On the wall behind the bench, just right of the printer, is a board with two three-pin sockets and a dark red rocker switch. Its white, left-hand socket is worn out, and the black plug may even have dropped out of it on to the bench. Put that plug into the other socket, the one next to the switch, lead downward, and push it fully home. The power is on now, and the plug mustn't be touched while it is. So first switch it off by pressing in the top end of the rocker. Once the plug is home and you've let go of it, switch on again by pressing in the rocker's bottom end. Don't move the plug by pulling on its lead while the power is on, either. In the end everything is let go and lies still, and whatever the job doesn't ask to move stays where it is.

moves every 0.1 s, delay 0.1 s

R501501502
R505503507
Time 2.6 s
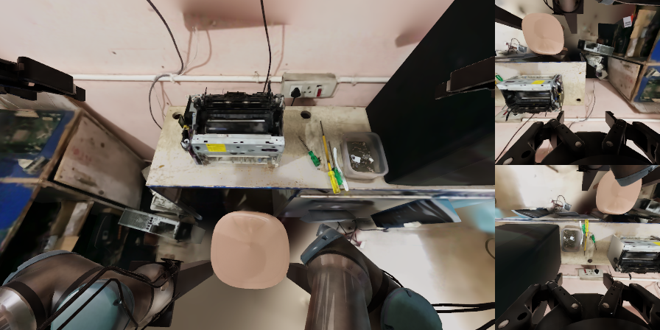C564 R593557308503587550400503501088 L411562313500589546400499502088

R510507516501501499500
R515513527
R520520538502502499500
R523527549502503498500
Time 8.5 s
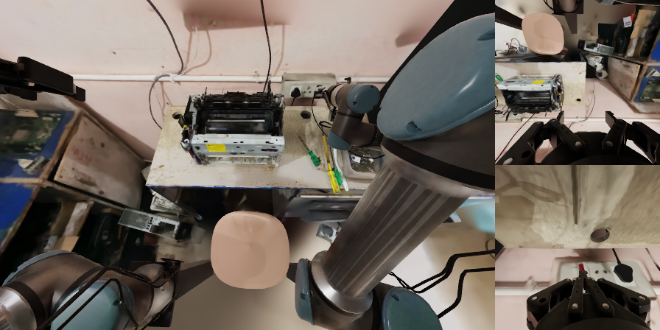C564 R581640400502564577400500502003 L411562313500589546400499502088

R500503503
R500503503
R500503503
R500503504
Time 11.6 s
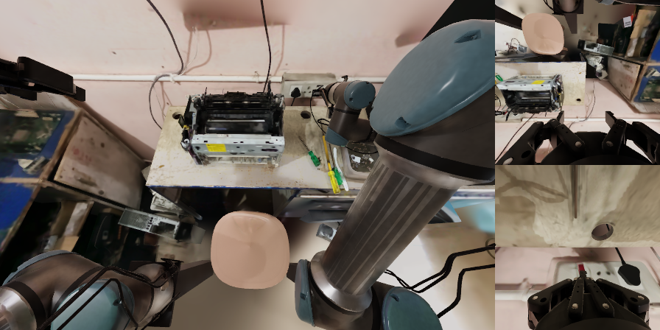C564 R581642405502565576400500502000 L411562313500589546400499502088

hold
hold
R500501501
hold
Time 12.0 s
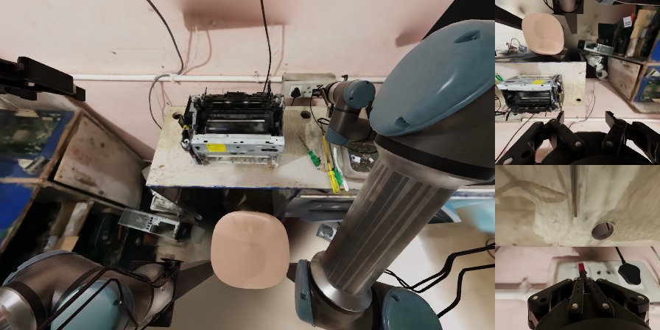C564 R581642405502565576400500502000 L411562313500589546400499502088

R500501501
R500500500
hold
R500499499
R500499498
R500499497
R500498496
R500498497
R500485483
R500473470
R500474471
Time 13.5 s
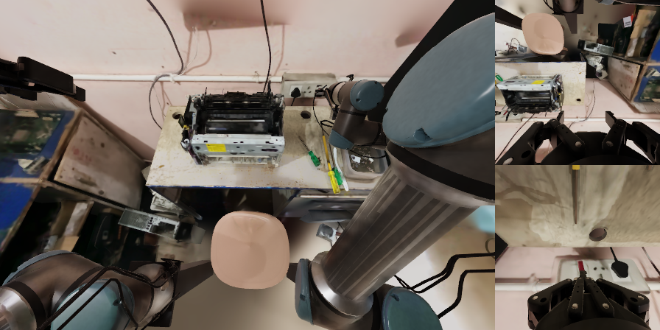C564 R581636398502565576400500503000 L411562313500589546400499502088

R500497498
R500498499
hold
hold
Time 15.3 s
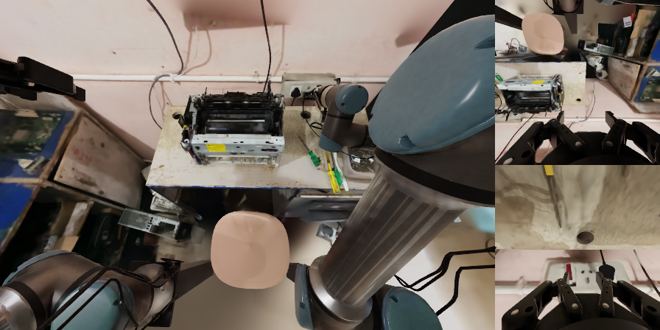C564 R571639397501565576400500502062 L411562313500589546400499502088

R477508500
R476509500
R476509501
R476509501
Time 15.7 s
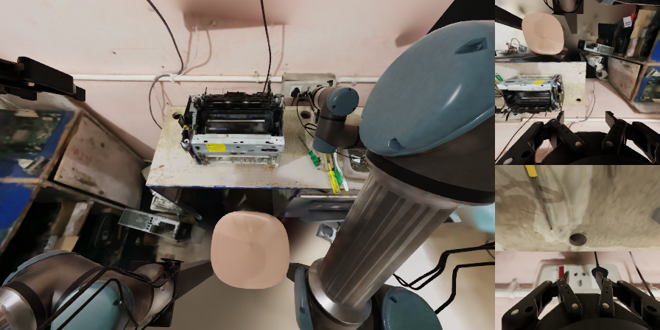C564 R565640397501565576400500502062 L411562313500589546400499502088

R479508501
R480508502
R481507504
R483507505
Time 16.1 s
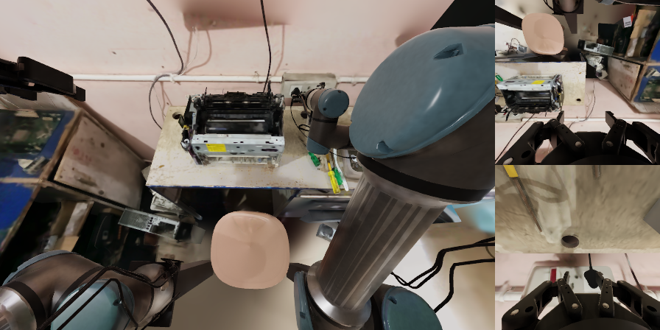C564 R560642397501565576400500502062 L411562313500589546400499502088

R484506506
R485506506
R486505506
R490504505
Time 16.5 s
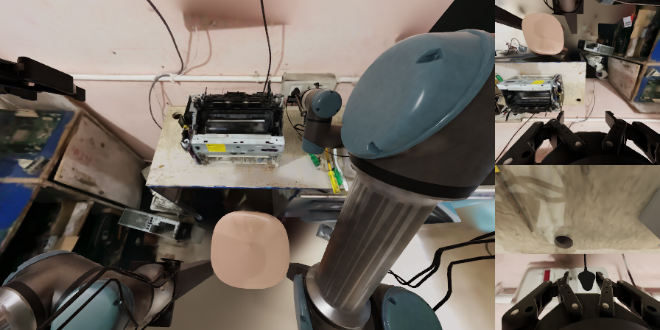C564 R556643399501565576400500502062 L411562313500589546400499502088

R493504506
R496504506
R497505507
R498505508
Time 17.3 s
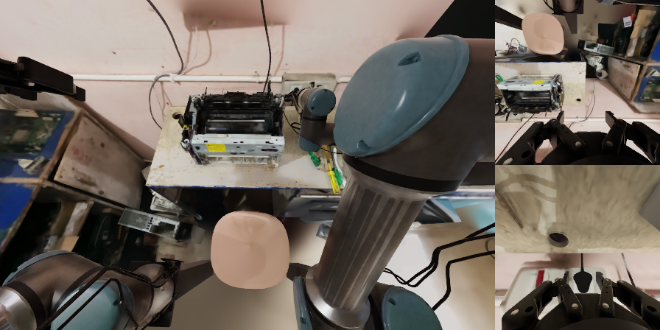C564 R554645402501564576400500502062 L411562313500589546400499502088

R500503505
R500503505
R500503504
R500503504
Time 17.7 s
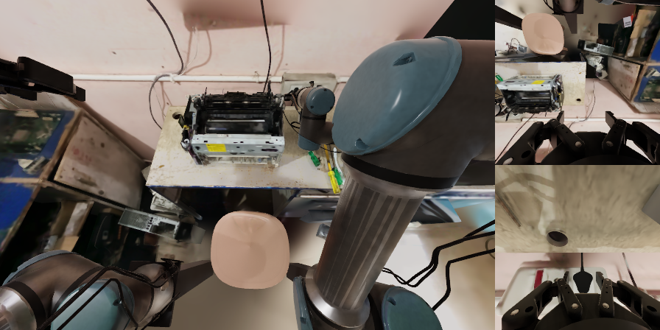C564 R554645403501564576400500502062 L411562313500589546400499502088

R500503504
R500503504
R500503504
R500503504
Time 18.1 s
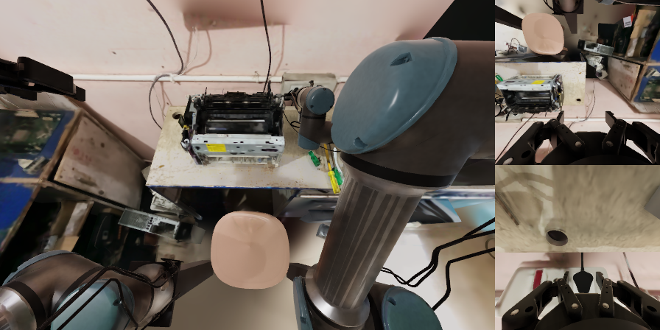C564 R554646404501564576400500502062 L411562313500589546400499502088

R500503504
R499503504
R499503504
R499503503
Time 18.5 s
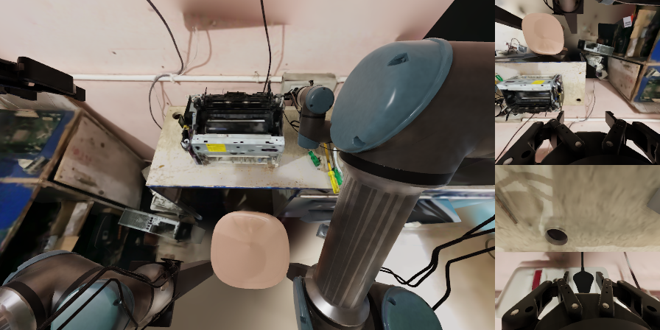C564 R554646405501564576400500502062 L411562313500589546400499502088

R500502502
R500502501
hold
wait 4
R500500500500500500460
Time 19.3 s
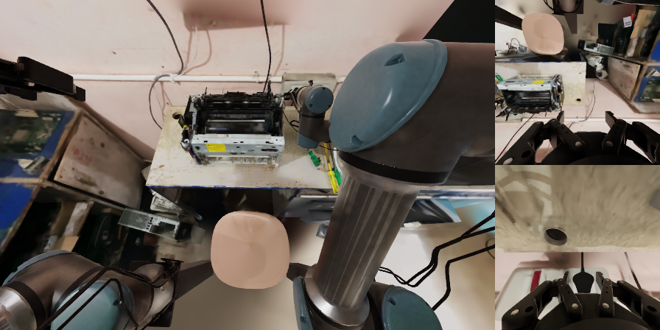C564 R554647406501565576400500502062 L411562313500589546400499502088

R500500500500500500460
R500500500500500500460
hold
R500500500500500500460
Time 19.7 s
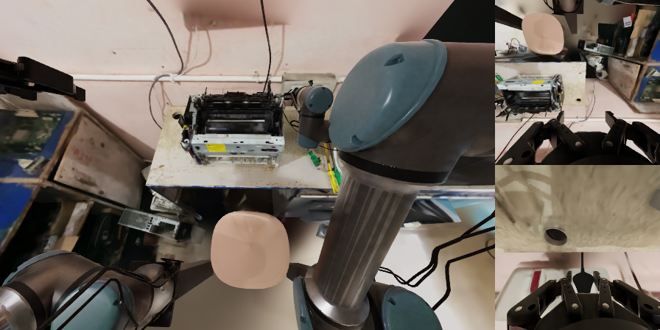C564 R554647406501565576400500502049 L411562313500589546400499502088

R501498497500500500460
R500496495500500500460
R501496495500500500460
R501496496
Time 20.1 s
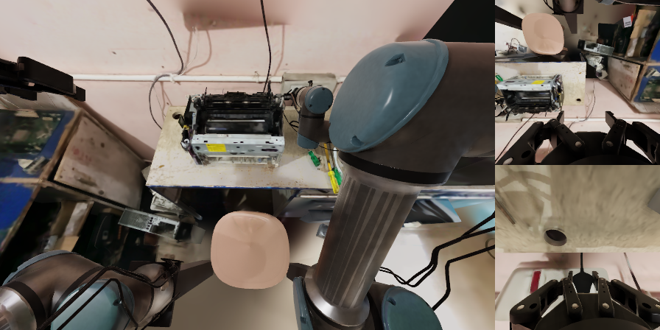C564 R554647405501565576400500502046 L411562313500589546400499502088

R501496498
R501496499
R501496500
R501496500
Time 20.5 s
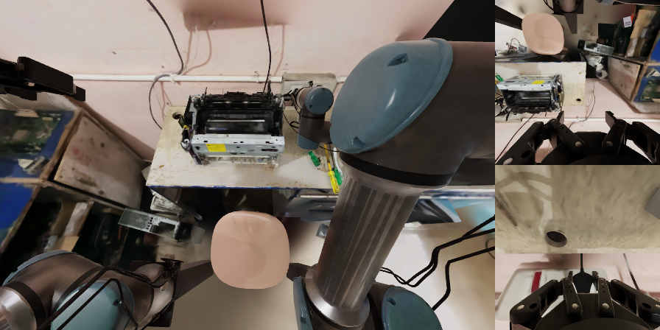C564 R554647404501565576400500502046 L411562313500589546400499502088

R501496501
R501496501
R501496501
R501496501
R501497501
R500497501
R500497501
R500497501
R500497498
R500497494
R500497491
R500498489
R500498488
R500499487
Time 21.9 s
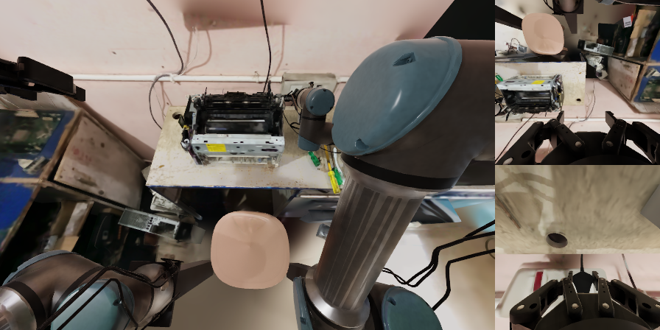C564 R554646402501565576400500502046 L411562313500589546400499502088

R500501486
R501502486
R505503486
R508504487499500499490
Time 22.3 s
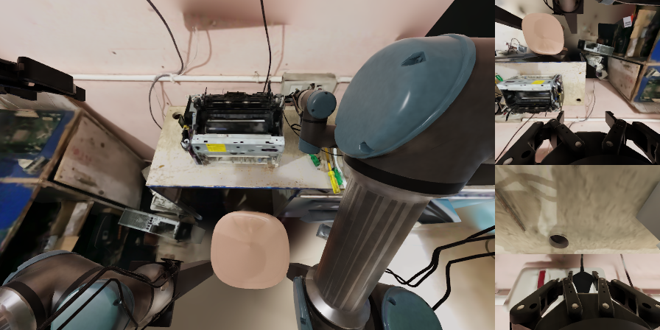C564 R554644399502564577400500502046 L411562313500589546400499502088

R512504490
R514504492
R514504493499500499490
R514504495
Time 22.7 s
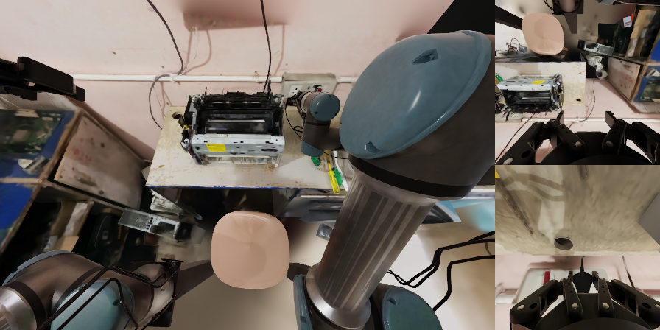C564 R557644397502564577400501502046 L411562313500589546400499502088

R513504496
R512504497
R510504498
R509504498
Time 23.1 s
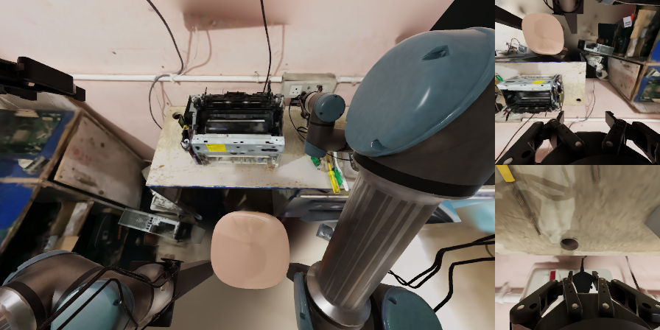C564 R560644396503564577400501502046 L411562313500589546400499502088

R508504499
R508504499
R507505500
R507505500
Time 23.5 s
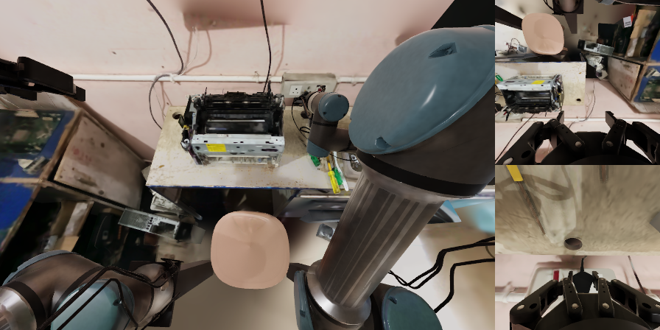C564 R563644397503564577400501502046 L411562313500589546400499502088

R506505500
R504505500499500500490
R504505500
R503505500
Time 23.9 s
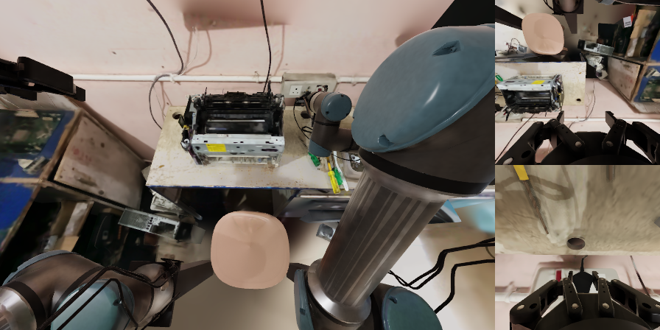C564 R565644397503564577400501502046 L411562313500589546400499502088

R503505500
R503505500
R503505500
R503505500
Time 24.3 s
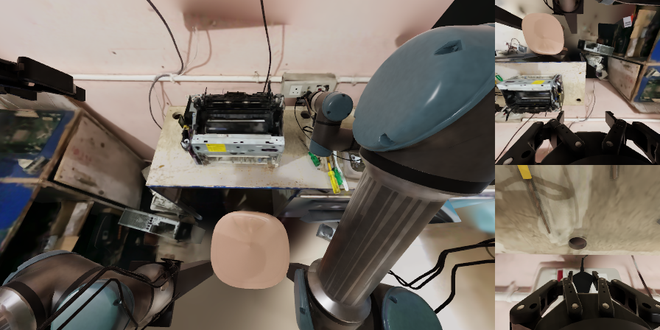C564 R566643397503564577400502503046 L411562313500589546400499502088

R503505500
R503505500
R503505500
R503505500
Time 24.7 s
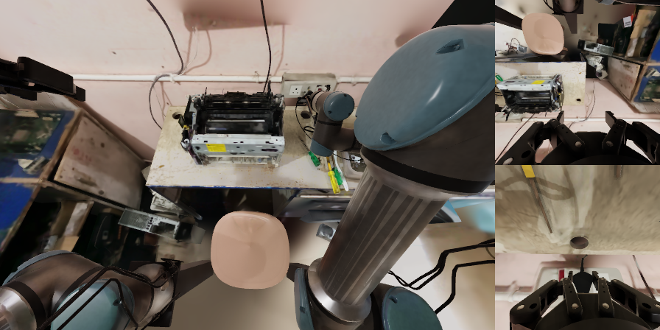C564 R567643397503563577400502503046 L411562313500589546400499502088

R502505500
R502505500
R501505499
R500505499
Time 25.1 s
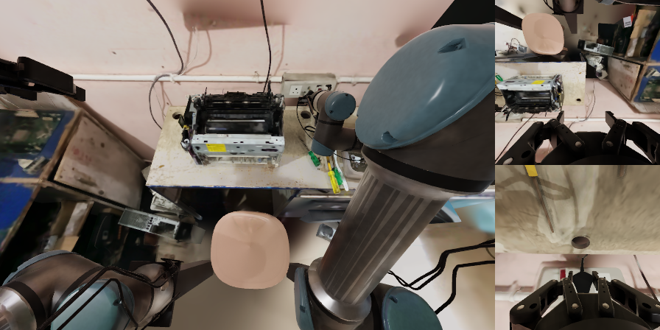C564 R568643397503564577400502503046 L411562313500589546400499502088

R500505499
R499505499
R499505499
R499505499
R499504499
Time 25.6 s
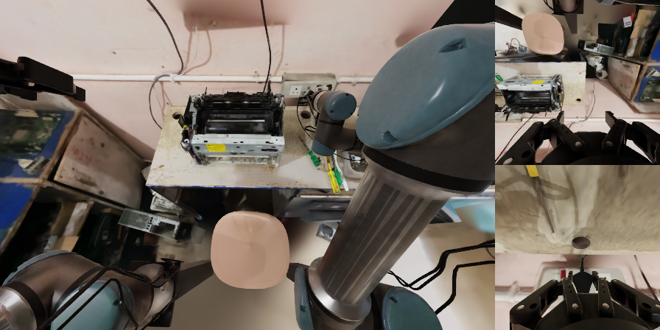C564 R568644397503564577400502503046 L411562313500589546400499502088

R499503500
hold
hold
hold
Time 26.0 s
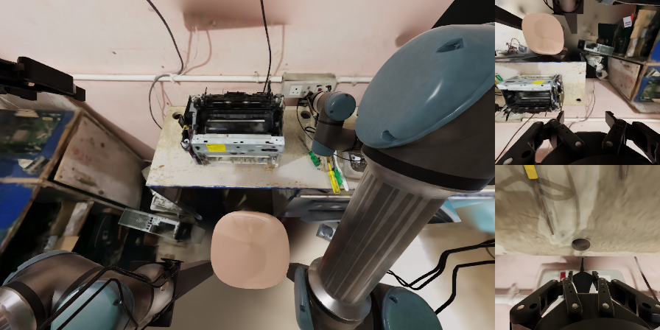C564 R568645397503564576400501502046 L411562313500589546400499502088

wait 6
R501500501
R500500502
R500501503
R500501504
R500503504
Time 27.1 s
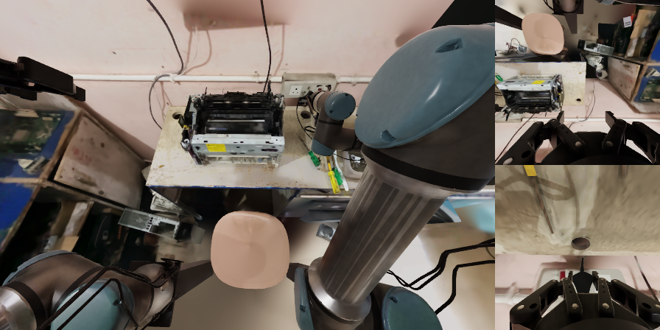C564 R568644398503564577400501502046 L411562313500589546400499502088

R500503503500501500490
R500503503
R500504503
R499503503
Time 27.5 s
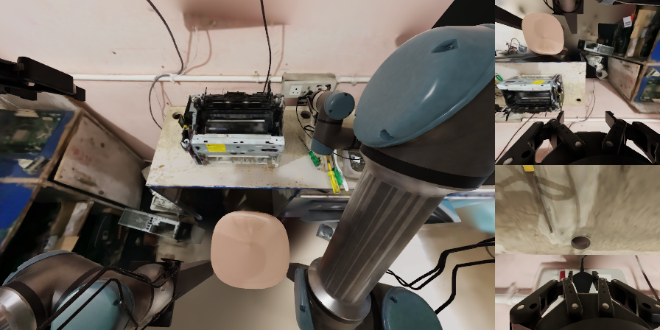C564 R568645399503564577400501503046 L411562313500589546400499502088

R499503503
R499503503500500501490
R499503504
R500503504
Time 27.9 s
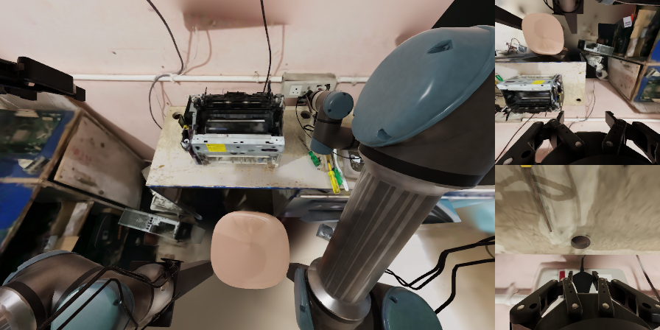C564 R568645399504564577400501503046 L411562313500589546400499502088

R500503504
R500503504
R500503504
R500503503
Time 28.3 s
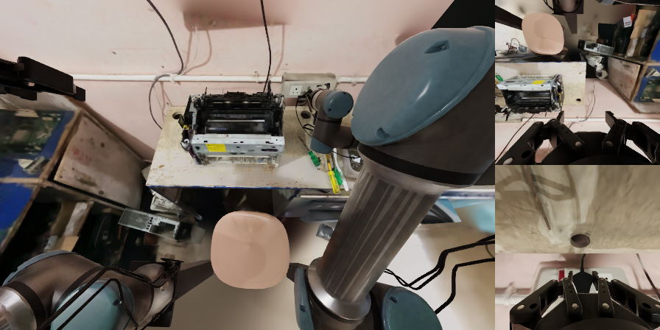C564 R568645401503563577400501503046 L411562313500589546400499502088

R500503503
R500503503
R500503503
R500503503
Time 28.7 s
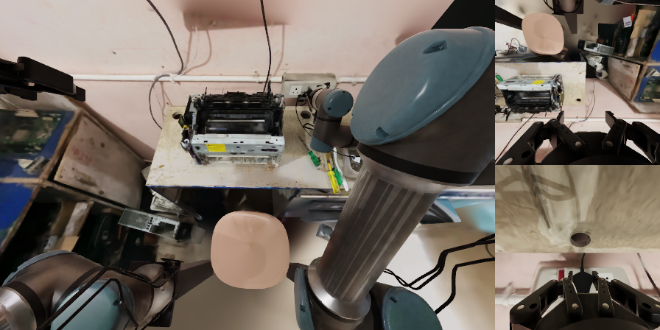C564 R568645402503564577400501503046 L411562313500589546400499502088

R500503504
R500503504
R500503504501500502490
R500502504502500504490
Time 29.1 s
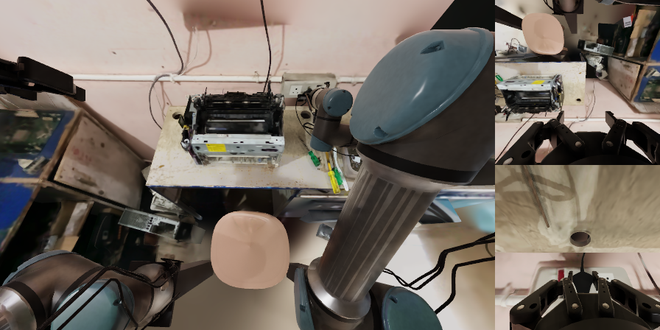C564 R568645402503564577400501503046 L411562313500589546400499502088

R500501504503499507490
R500501504503499506490
R500500505503499502490
R500500505502499496490
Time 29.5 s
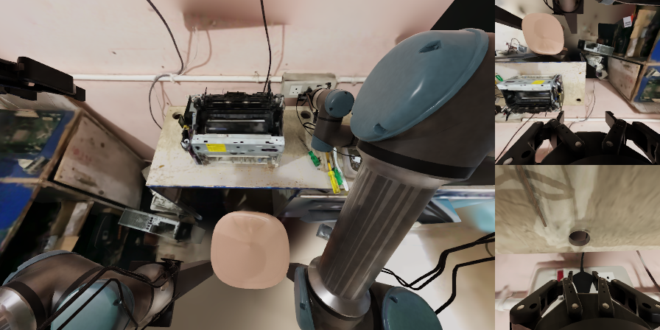C564 R568645403500562578400497503046 L411562313500589546400499502088

R500500505502499492490
R500500505501500491490
R500500504501500494490
R500500503500501499490
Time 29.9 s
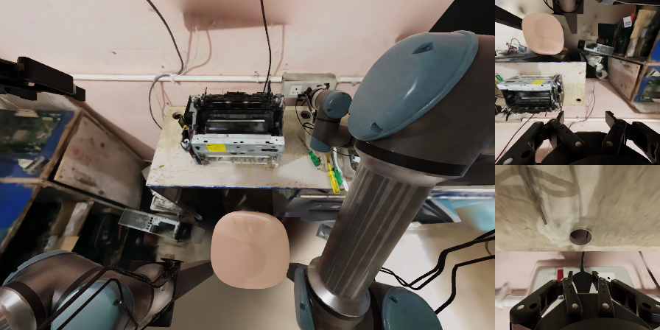C564 R568645404502561579400501502046 L411562313500589546400499502088

R500500503500501505490
R500500503500500509490
R499500503500500508490
R500500502500500506490
